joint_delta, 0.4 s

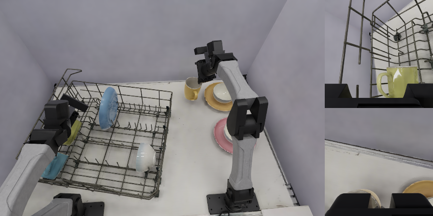R joints 4 126 122 -50 -11 -6, 525 -244 143, 55 22 -81, 26 -96 -9, 3. L joints -6 62 51 -30 -28 33, 293 377 192, 71 40 -58, -14 -73 -67, 28. Camera -105 -21 844, 57 -3 -82, -6 -100 0

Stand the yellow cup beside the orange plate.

R501503503494513497497 L500500500500500499501
